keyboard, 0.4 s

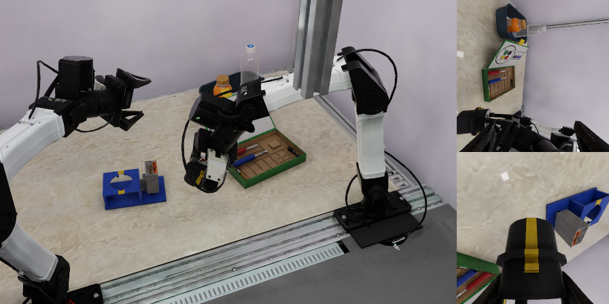R -70 773 884, -45 86 24, -89 -44 -8, 56. L -204 599 913, 63 34 70, 27 -94 21, 79. Camera 909, 0 64 77, 100 1 0

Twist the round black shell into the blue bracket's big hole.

R> a6 r19 w18 k7 e3 j11 x41
